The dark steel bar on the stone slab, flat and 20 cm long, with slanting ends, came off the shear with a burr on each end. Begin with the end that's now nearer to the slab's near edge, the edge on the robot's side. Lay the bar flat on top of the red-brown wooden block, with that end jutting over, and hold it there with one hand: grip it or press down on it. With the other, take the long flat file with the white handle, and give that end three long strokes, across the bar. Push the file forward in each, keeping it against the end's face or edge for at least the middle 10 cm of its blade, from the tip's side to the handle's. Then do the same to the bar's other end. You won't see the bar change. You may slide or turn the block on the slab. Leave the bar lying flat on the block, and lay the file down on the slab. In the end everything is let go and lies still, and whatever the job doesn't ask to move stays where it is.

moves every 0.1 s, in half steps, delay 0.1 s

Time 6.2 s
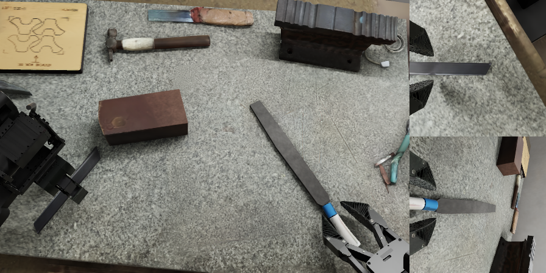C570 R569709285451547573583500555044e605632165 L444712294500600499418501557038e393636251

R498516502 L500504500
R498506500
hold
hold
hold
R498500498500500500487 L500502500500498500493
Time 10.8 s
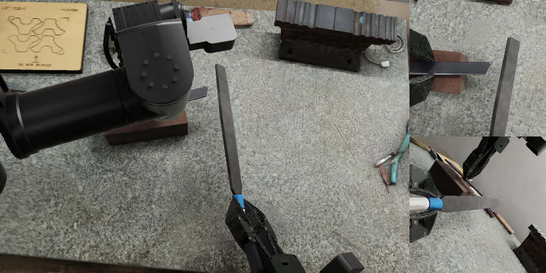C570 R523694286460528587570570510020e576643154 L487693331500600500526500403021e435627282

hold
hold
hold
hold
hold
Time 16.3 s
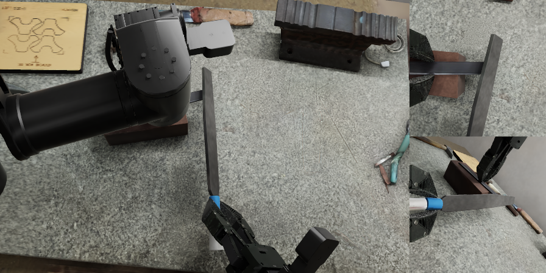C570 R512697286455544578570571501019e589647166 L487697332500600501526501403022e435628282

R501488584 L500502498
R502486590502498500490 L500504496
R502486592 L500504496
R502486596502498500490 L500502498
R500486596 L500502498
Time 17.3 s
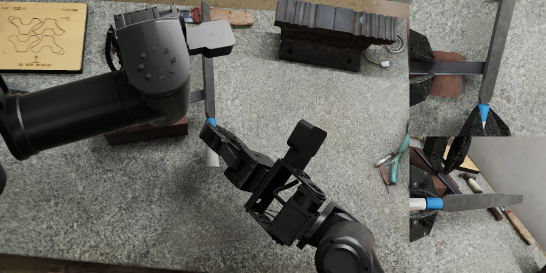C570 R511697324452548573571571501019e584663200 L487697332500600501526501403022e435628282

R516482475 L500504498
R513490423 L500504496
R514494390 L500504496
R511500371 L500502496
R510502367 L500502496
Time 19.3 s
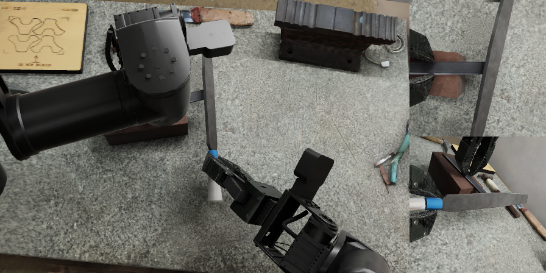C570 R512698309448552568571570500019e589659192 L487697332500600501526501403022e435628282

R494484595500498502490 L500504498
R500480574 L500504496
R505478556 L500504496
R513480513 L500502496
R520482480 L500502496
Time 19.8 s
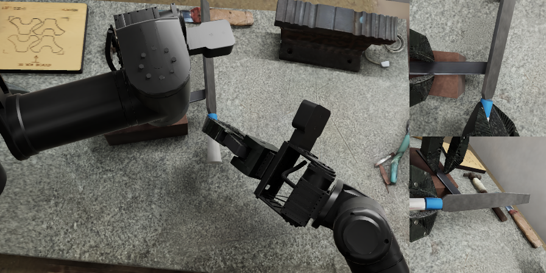C570 R512696325447553566571570501019e587662207 L487697332500600501526501403022e435628282

R528490433 L500504498
R534494405 L500504498
R536500386 L500504496
R538502382 L500504496
R532502389 L500502496
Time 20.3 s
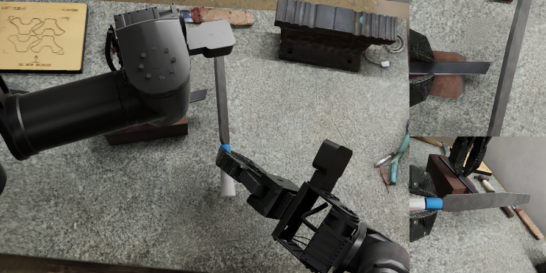C570 R518694306447552567571571502019e594656190 L487697332500600501526501403022e435628282

R527504395 L500502496
R517502424 L500504498
R511502447 L500504498
R506494477 L500504496
R504494496e493498489 L500504496
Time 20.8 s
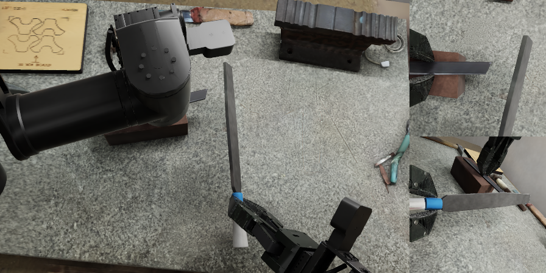C570 R522695286447553566571571501019e599644171 L487697332500600501526501403022e435628282

R505492506e492504497 L500502496
R503490508 L500502496
R503492506 L500504498
R503492506 L500504498
R503494506 L500504496
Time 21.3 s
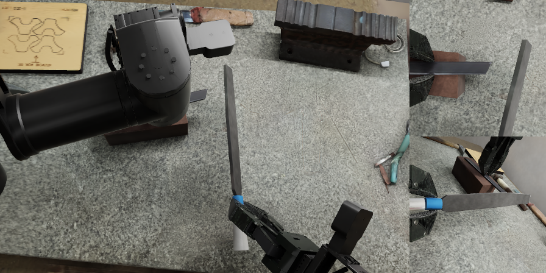C570 R522695285447553566571571501019e598643170 L487697332500600501526501403022e435628282

R500496504 L500504496
L500502498
L500502496
L500504496
L500504498
L500502496
R490500497498500500490 L500502496
R479500494496500500490 L500504498
R461500487492498501490 L500504498
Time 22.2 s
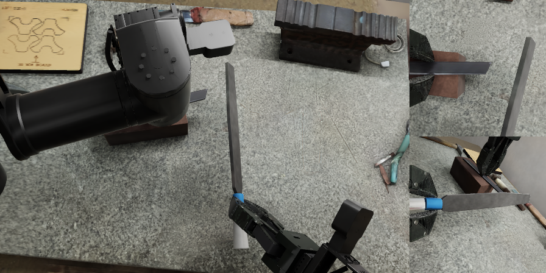C570 R522694286447553567571570500019e598644170 L487697332500600501526501403022e435628282

R449500486490498501490 L500504496
R459502492492498501490 L500502496
R474506496494496503490 L500502496
R489506507 L500504498
R495506512496496498490 L500504498
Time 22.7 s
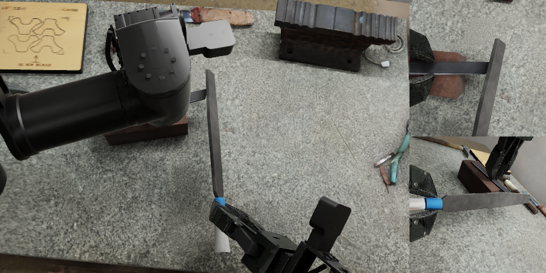C570 R514695284446556562571571497019e594649173 L487697332500600501526501403022e435628282

R497504532 L500504496
R498504548 L500502496
R495502563498498500490 L500502496
R494500571498496500490 L500504498
R493498579 L500504498
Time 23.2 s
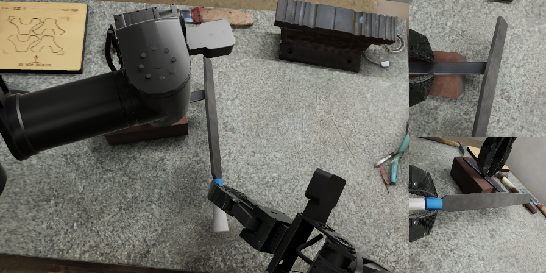C570 R513696295445558560571570496019e593654185 L487697332500600501526501403022e435628282

R493500583498496500490 L500504496
R493500585 L500504496
R494498587498496500490 L500502496
R493498585496496500490 L500502498
R493496585 L500504498
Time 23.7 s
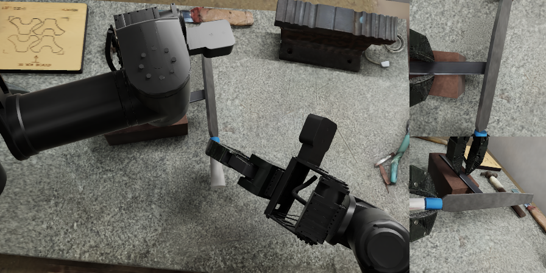C570 R512696315443559557571571497019e590660205 L487697332500600501526501403022e435628282

R498492566 L500504496
R502490548 L500504496
R508492499 L500502496
R509494461 L500502496
R510502413 L500504498
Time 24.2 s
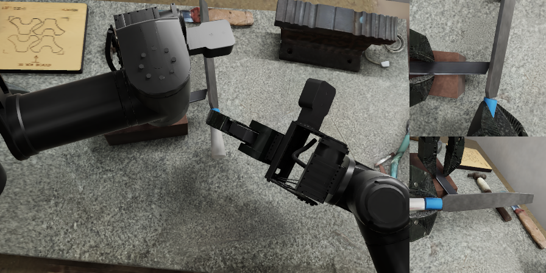C570 R512694326443559557570571497019e589660217 L487697332500600501526501403022e435628282

R512508383 L500504498
R510514363 L500504496
R508514359 L500504496
R505516373 L500502498
R500518386 L500502498
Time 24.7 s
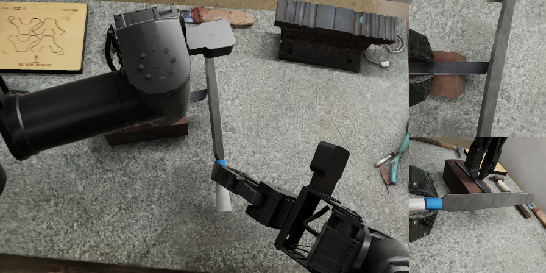C570 R515693298443559557570571498019e595656191 L487697332500600501526501403022e435628282

R497518422494498499490 L500504496
R491520447492496499490 L500504496
R495512484494496499490 L500502498
R496508502496496500490 L500502498
R496506526496496500490 L500504496
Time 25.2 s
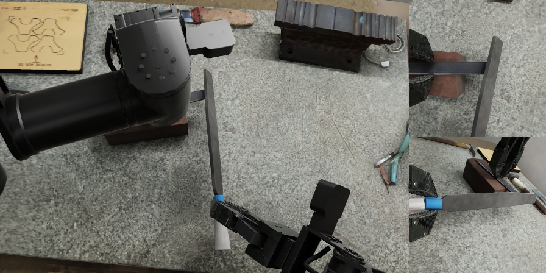C570 R514695285442561555571570497019e596650179 L487697332500600501526501403022e435628282

R496506543 L500504496
R493502563498496500490 L500502498
R492500571 L500502498
R493498579498496500490 L500504498
R493498581 L500504498
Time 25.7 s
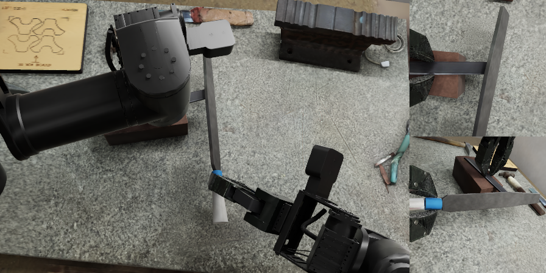C570 R513696298441562552571571496019e595656195 L487697332500600501526501403022e435628282

R493498585498496498490 L500504496
R493500585 L500504496
R494498587498496500490 L500502498
R493498583496494500490 L502502498
R498492566 L500504496
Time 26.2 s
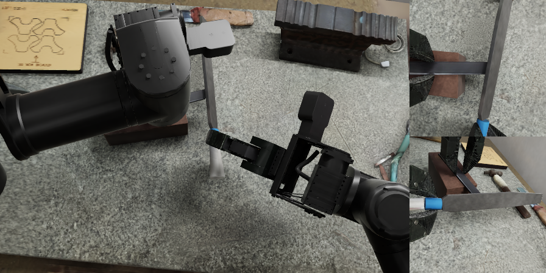C570 R512696318440563548571570496019e592659216 L487697332500600501526501403022e435628282

R502486548 L500504496
R512490503 L500502496
R517494468 L500504498
R528502425 L500504498
R533508397 L500504496
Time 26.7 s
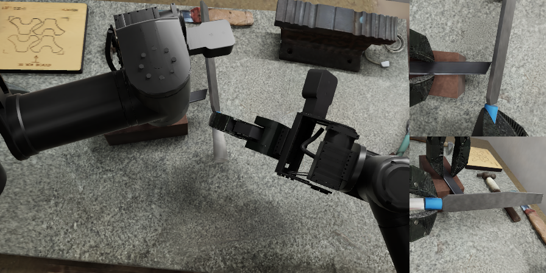C570 R513693324439563548571571498019e592658223 L487697332500600501526501403022e435628282

R534512379 L500502496
R533512373 L502502496
R530512379 L500504498
R524514387 L500504498
R515512414 L500504496
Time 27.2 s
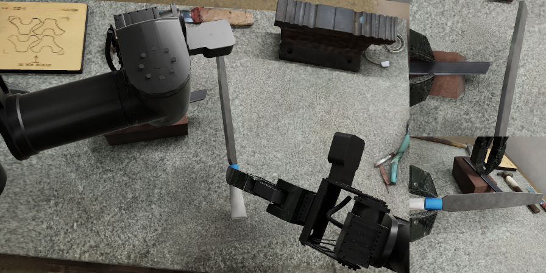C570 R521692296439563548571571498019e602652196 L487697332500600501526501403022e435628282

R507512439 L500502496
R503508470 L500502496
R501506486 L500504498
R502502496 L500504498
L500504496
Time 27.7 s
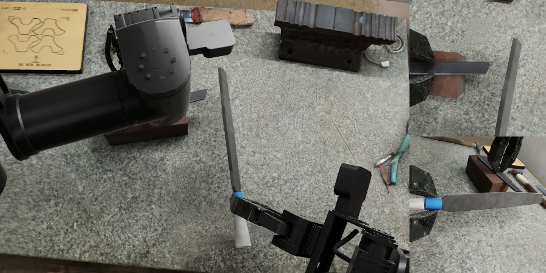C570 R522694286439563547571570497019e603648185 L487697332500600501526501403022e435627282

L500504496
R502502498 L500502496
L500502496
L500504498
L500504498
L500504496
L500502496
L500502498
L500504498
L500490498498512500490
L500476496498526500490
L500478500500546500490
L501482508504562500490
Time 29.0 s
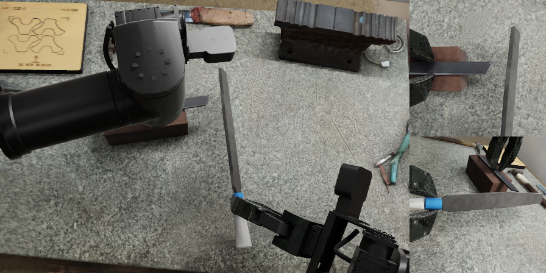C570 R522694286439564547571570497019e603648185 L487696330500600498517498401022e433627282

L499490506502572498490e444470499
L499490506502578498490e446462501
L495486512504580500490
L497490510504580500490
L495492510504578500490
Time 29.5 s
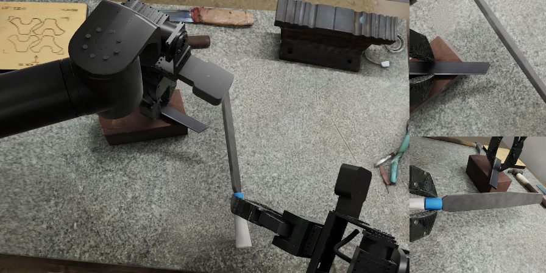C570 R522694286439564547571570497019e603648185 L488695329500600499445499416022e420620281

L493490511502576500490
L495490512502576500490
L495490514504578500490
L497490512504578500490
L497490512502578500490
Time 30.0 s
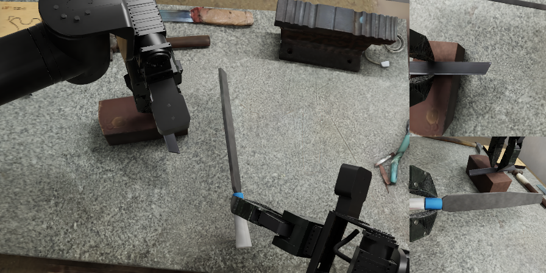C570 R522694286439564547571570497019e603648185 L487695329501600499403500475022e419614283

L497490514502578502490
L499490514504578502490
L501490512504578500490e568484518
L501490512502578500490e574486516
L507488509500578498490
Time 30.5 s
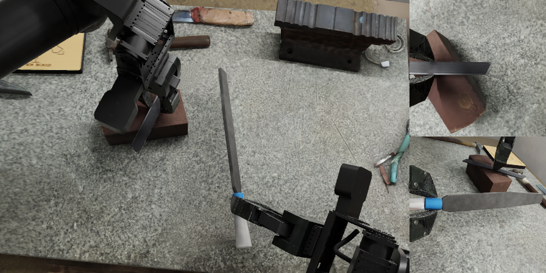C570 R522694286439564547571570497019e603648185 L486696330499600500412499547022e431609288

L510484505500578498490
L512484503500580498490
L505484506502590502490e491416509
R480504496504504500490 L499490506502584502490e487414507
R461506493506506499490 L490498505502578504490e486422503
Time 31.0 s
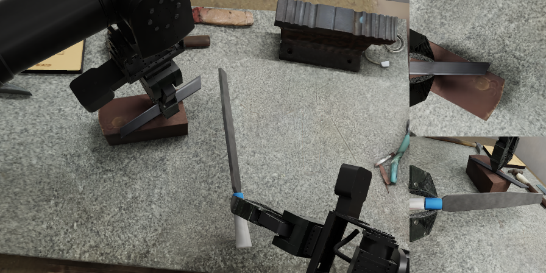C570 R522694286440564548572570497019e603648185 L489696330502600500446502584021e438603290

R440506485504506504490 L482506500501558506490e490444501
R443508489504506504490 L482510500501530506490
R463504491500500504490 L490504505502508504490
R482496496498496504490 L492504503
R496496500498496500490 L494504503
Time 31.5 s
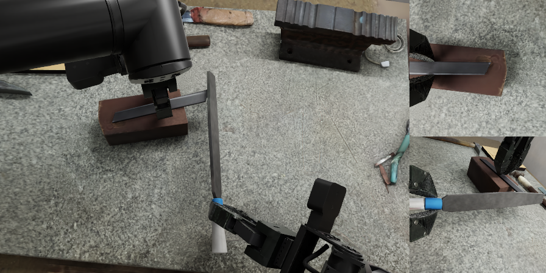C570 R513697284441562551571570496019e595652180 L488697331501600500474501596022e437594290

R496498500498496500490 L494504501
L494504501
L494502501
R496498498 L494502501
R496498498 L494504501
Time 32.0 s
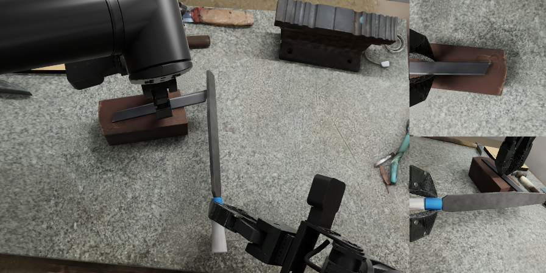C570 R513696284440563550571570497019e596652183 L488697331501600500474500597022e437594290

L494504501
L494502501
L494502501
L494504501
L494504501
L494502501
L494502501
L494504501
L494504501
R503502508498498500490 L494502501
R503502516496496500490 L494502501
R507506538 L494504501
R505504554498498498490 L494504501
R502502570498498498490 L494502501
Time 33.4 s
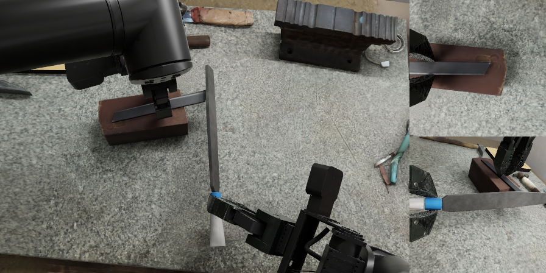C570 R512697288438563546570571497019e597654189 L488697331501600500474500597022e437594290

R499498580498498498490 L494502501
R500498586 L494504501
R498496589498500500490 L496504500
R500498590498498500490 L496504500
R498496593498498500490 L496504500
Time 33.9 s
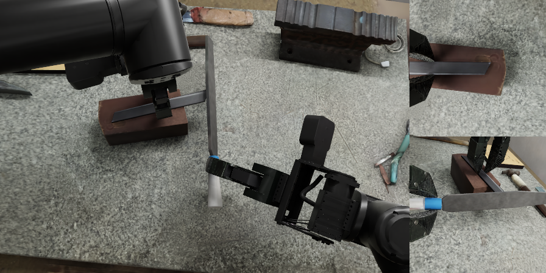C570 R512697305437565543571571497019e594658209 L487697331500600500474500597021e437594290

R498496593498498500490 L496504500
R496496593498498498490 L496504500
R502490574 L496504500
R505484554 L498502500
R513490507
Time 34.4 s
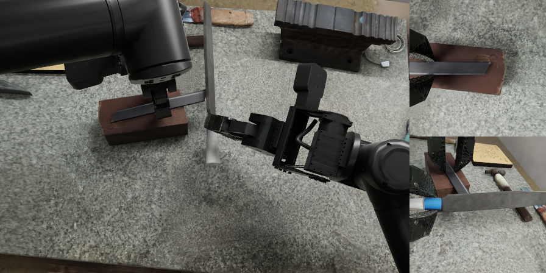C570 R511696324436566540571570497019e591657227 L487697331500600500474500596022e437594290

R513492471 L498504500
R517500422 L498504500
R516504390 L498502500
R515510368 L498502500
R516512366 L498504500
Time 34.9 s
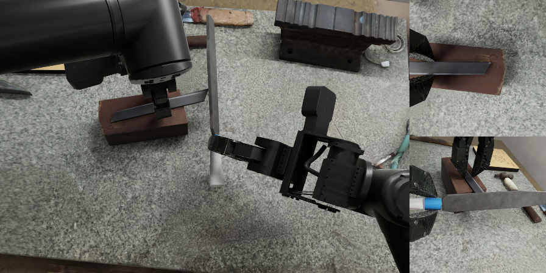C570 R512693309436565540571571498019e595657216 L487697331500600500474500596022e437594290

R514514382 L498504500
R509516397 L498502500
R502516432 L498502500
R498518458494500501490 L498504500
R501512494 L498504500
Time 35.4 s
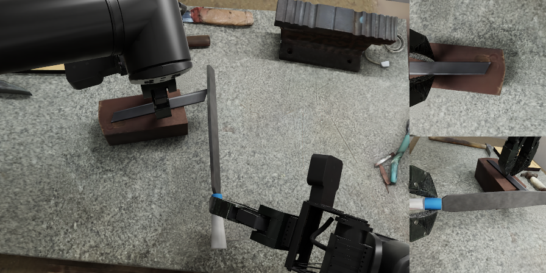C570 R513696284436566539571571498019e599653193 L487697331500600500474500596022e437594290

R505506514496498498490 L498502500
R505504538 L498502500
R503502554498498498490 L498504500
R500502570 L498504500
R499500580498498500490
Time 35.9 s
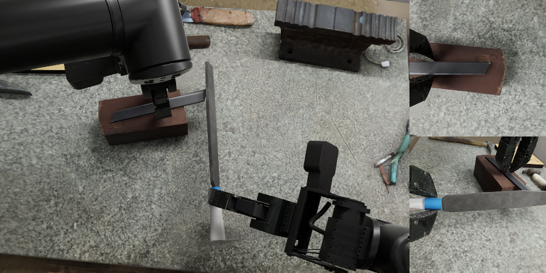C570 R512697290435567535571571497019e599655201 L487697331500600500474500596022e437594290

R500498586
R500498590500498498490
R498498591498498498490
R496496593
R496494593498498500490
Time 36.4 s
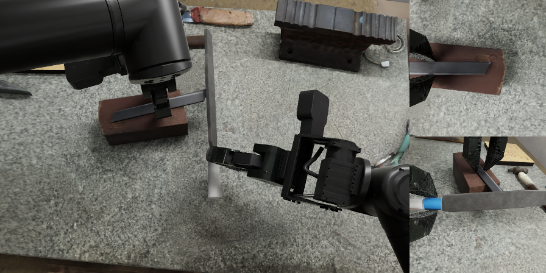C570 R511697309434568531571570497019e596655222 L487697331500600500474500596022e437594290

R496494591496496500490
R500488574
R505484556
R511488509
R513492471
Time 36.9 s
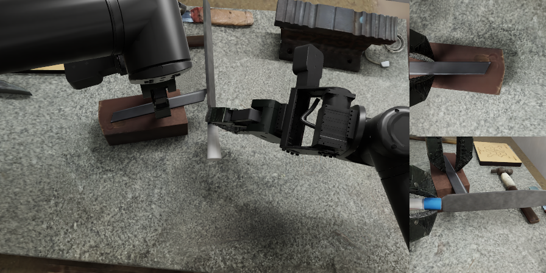C570 R511696325433569528571570498019e592652237 L487697331500600500474500596022e437594290

R515498420500504500490
R516504390
R515510368
R517512368
R512514383
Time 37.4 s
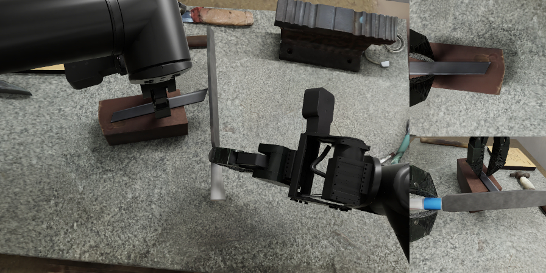C570 R513694302433568530570571498019e599654218 L487697331500600500474500596022e437594290

R509518397
R502518432
R500518458496500498490
R501510494496498498490e508494505
R503504514e508496525
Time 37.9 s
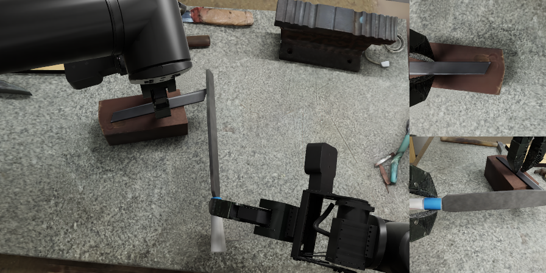C570 R512696283432568528571571497019e602653202 L487697331500600500474500596022e437594290

R503502540498500498490
R503504554496500498490
R502502572498498500490
R499498580
R498496587498500500490
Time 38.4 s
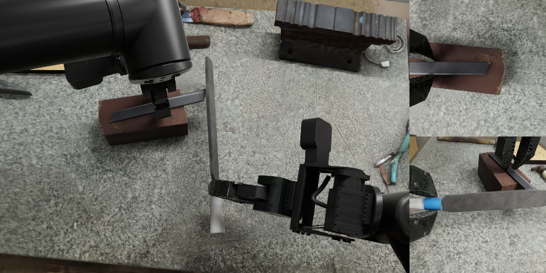C570 R512697293432569524571571497019e602653214 L487697331500600500474500596022e437594290

R498496589498498498490
R498496593498498498490
R496494593
R496496593498498500490
R496496593496496500490
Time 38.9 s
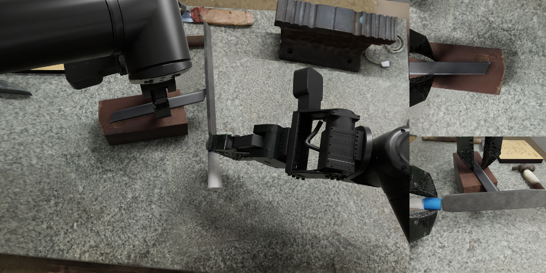C570 R511697313431570520571570497019e596651234 L487697331500600500474500596022e437594290

R501490576
R505484556
R514488527
R521492510
R516496503
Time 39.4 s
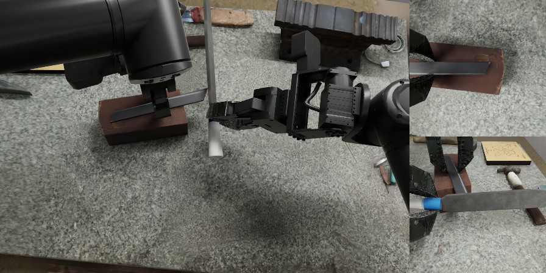C570 R512695325431570517571571497019e592647248 L487697331500600500474500596022e437594290

R510498505
R505500506
R505500506
R507500505
R504502504
R502502502
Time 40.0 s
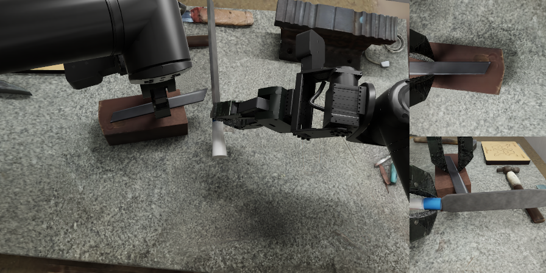C570 R513695325431570518571571497019e593646247 L487697331500600500474500596022e437594290

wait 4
R518498494 L500502500500500500514
R535494487 L500502500500500500512
R555498467503492484490 L500502500500500500520
R566504450503484468490 L502502500500500500514
R565508440504478457490 L502480500500500500521
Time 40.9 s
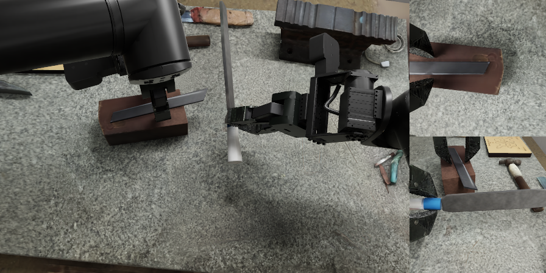C570 R522695321437575516576565499019e597644245 L486698331500600500473500596036e436593290

R565510440506476453490 L502460502500500500515
R561510440508474453490 L482432504502500500529
R563510440510472453490 L462416501504500498522e455428488
R563512438514472453490 L446412501504500498531e442420481
R563512438516474452490 L432414504504500502521
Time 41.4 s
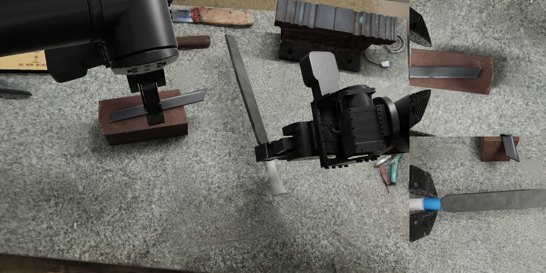C570 R537698308466593512593532517019e605639243 L484688328500600498473502596066e432587289

R561520438514478457490e544464476 L446434501502500502521
R561528440513482463490e544464472 L460450503504500500513
R562530448511490467490 L480472502502500500507
R552532453508496473490 L492486505e499476492
R540536452506496479490 L500496504e508478495
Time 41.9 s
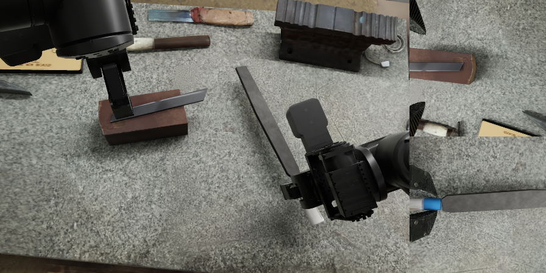C570 R554703295499598522594493533019e614633237 L472674328500600499473501596094e422576285

R541536458506498481490e522484474 L497494508
R525532468503498488490e517482488 L499494508
R515526483499498492490 L501494506
R504512498 L500496502
R500504500 L502496502
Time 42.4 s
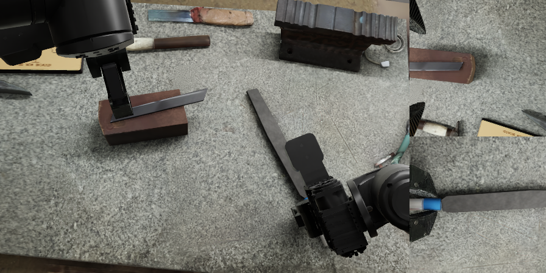C570 R561711287512596526592479534019e617631231 L472674328500600499474501596095e423574284

hold
hold
hold
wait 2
R502502500500500500528
R502502500500500500528
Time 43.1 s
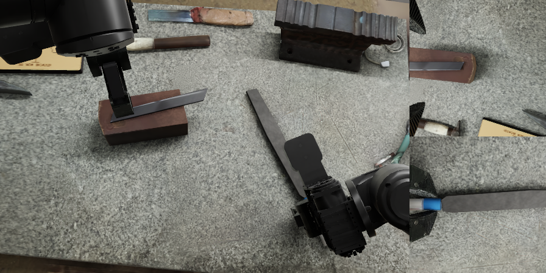C570 R561712287512596526592479534019e617631232 L472674328500600500474500596095e423573284

R502502498500500500525
R500502496500500500511
hold
hold
hold
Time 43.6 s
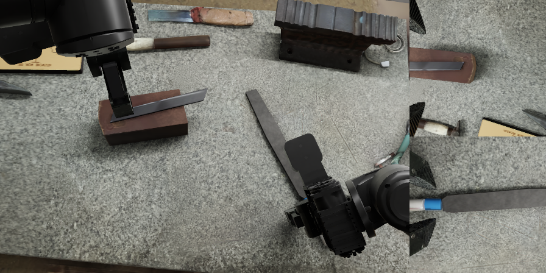C570 R561712287513596526592479534046e617631231 L472674328500600500474500596095e423573284

hold
R500480500500500500518
R500462500500500502518
R508434501503498510535
R518416496506498518526
R531414491510500523525e563390442
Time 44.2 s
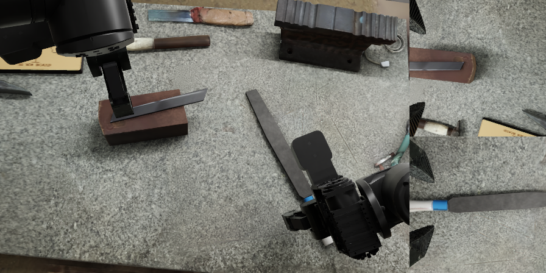C570 R560706285508596525592483535066e620628231 L472674328500600500474500596095e423573284

R537424485510500525514e562368424
R541442486508500517510
R535458489505502512506
R521480492
R514494497
